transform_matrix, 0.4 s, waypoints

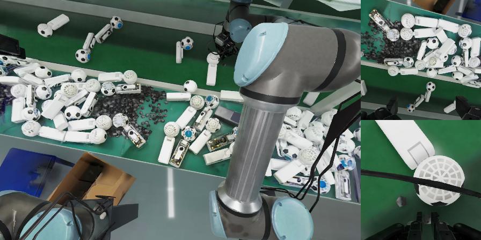R 735 -272 16, 0 1 -100, 72 69 0, 17. L 373 361 434, 48 0 -88, -1 100 -1, 88. Camera 69 -2 760, 39 -5 -92, -5 -100 3
right matrix: -0.695 0.719 -0.003 0.735 0.719 0.695 0.005 -0.272 0.006 0.002 -1.000 0.016; gripper: 0.017
left matrix: -0.878 -0.005 0.479 0.373 -0.009 1.000 -0.005 0.361 -0.479 -0.008 -0.878 0.434; gripper: 0.088

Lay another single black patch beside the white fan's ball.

right matrix: -0.761 0.649 0.000 0.715 0.649 0.761 0.005 -0.250 0.004 0.004 -1.000 0.085; gripper: 0.031
